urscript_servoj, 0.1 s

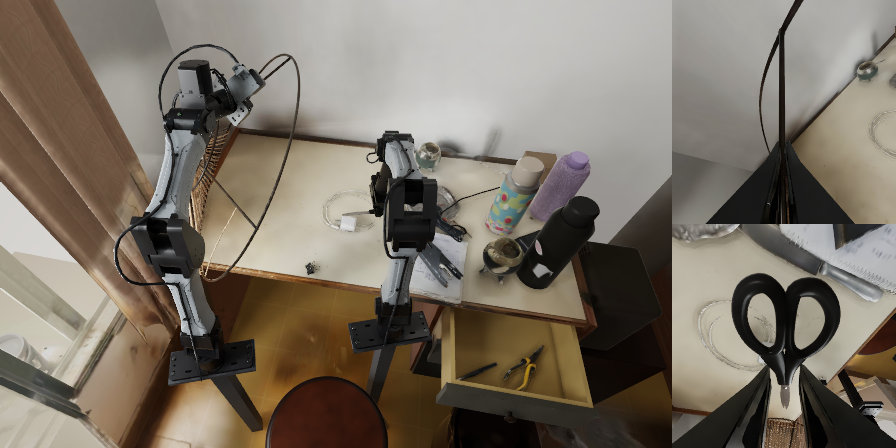R joints -10 97 83 -73 -8 85, 313 -264 130, 5 13 -99, -99 9 -4, 31. L joints -14 103 120 -34 22 45, 484 46 437, 77 -58 -26, -60 -52 -61, 6. Camera -388 -13 969, 62 -11 -78, -17 -98 0
servoj([-0.1819, 1.6998, 1.4428, -1.2806, -0.1341, 1.4804]) # right
rq_move(174) # right
servoj([-0.2393, 1.7898, 2.0975, -0.5926, 0.3833, 0.7925]) # left
rq_move(240) # left

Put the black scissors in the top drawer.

servoj([-0.2405, 1.5377, 1.3297, -1.3044, -0.0982, 1.5153]) # right
rq_move(192) # right
servoj([-0.2336, 1.7895, 2.0874, -0.5844, 0.3986, 0.7970]) # left
rq_move(255) # left
